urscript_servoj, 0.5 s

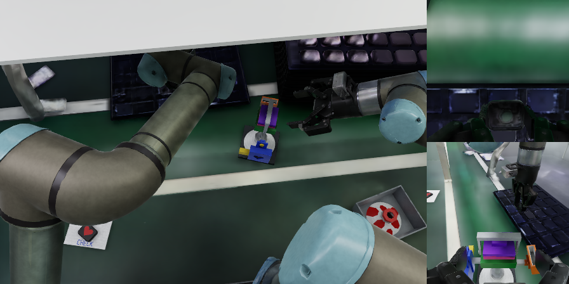R joints 50 -89 112 -90 -41 59, 511 -248 249, 28 75 -60, 94 -33 3, 86. L joints 61 -51 73 -114 -91 -31, 707 18 92, 1 -1 -100, -4 100 -2, 48. Camera 72 2 1024, 43 -5 -90, -11 -99 0
servoj([0.8779, -1.5524, 1.9623, -1.5775, -0.7241, 1.0271]) # right
rq_move(6) # right
servoj([1.0579, -0.8847, 1.2783, -1.9949, -1.5827, -0.5339]) # left
rq_move(116) # left

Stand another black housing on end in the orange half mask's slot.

rq_move(5) # right
servoj([1.0997, -1.1700, 1.6423, -2.3943, -1.6924, -0.6371]) # left
rq_move(146) # left
